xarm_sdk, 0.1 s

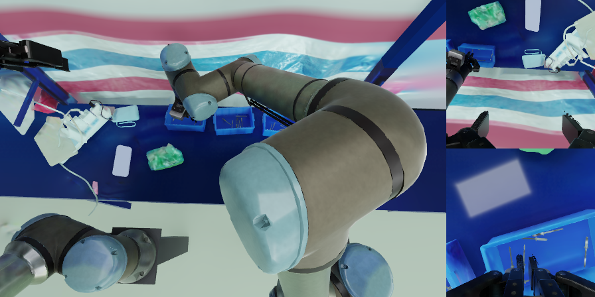R 479 134 33, 0 0 -100, 33 94 0, 9. L 369 364 433, 49 0 -87, -2 100 -2, 88. Camera 74 -5 768, 36 4 -93, 3 -100 -3
right.set_servo_cartesian([479.5, 134.1, 33.3, -179.9, 0.3, 160.5])
right.set_gripper_position(87)
left.set_servo_cartesian([369.1, 364.1, 433.2, -178.9, 29.3, -178.3])
left.set_gripper_position(850)

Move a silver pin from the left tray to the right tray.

right.set_servo_cartesian([478.5, 134.1, 29.7, -179.9, 0.3, 160.1])
right.set_gripper_position(89)
